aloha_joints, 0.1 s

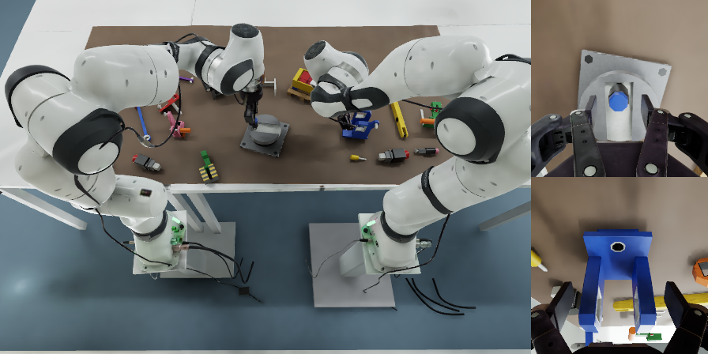R joints 18 -7 15 -141 -23 114 -37, 361 -281 73, -6 -50 -87, 99 -12 0, 88. L joints -12 -9 -37 -134 -8 126 -122, 339 69 117, -2 -1 -100, 99 -14 -1, 50. Camera -294 6 982, 42 2 -91, 1 -100 -2
[-0.203, -0.159, -0.649, -2.331, -0.143, 2.198, -2.131, 0.56, 0.307, -0.124, 0.254, -2.466, -0.403, 1.987, -0.651, 0.99]

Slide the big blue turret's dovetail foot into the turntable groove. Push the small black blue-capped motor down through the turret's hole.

[-0.207, -0.127, -0.656, -2.346, -0.128, 2.238, -2.155, 0.56, 0.293, -0.116, 0.249, -2.506, -0.423, 2.036, -0.640, 1.00]
